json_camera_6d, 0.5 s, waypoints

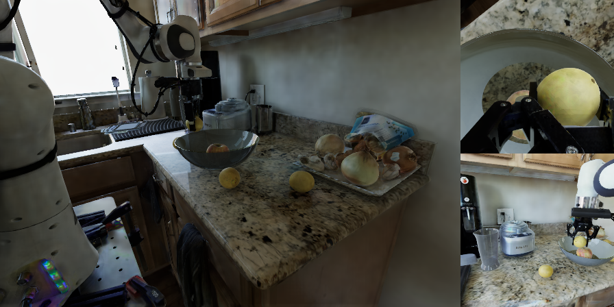R -132 -98 818, 3 94 34, 5 -34 94, 57. Camera 333, -5 -93 -36
{"arm": {"position": [-0.132, -0.098, 0.818], "rotation": [-0.998, 0.008, 0.060, 0.054, -0.341, 0.938], "gripper": 0.057}}

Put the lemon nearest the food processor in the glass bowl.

{"arm": {"position": [-0.120, -0.022, 0.800], "rotation": [-0.999, 0.044, 0.008, -0.009, -0.361, 0.933], "gripper": 0.017}}
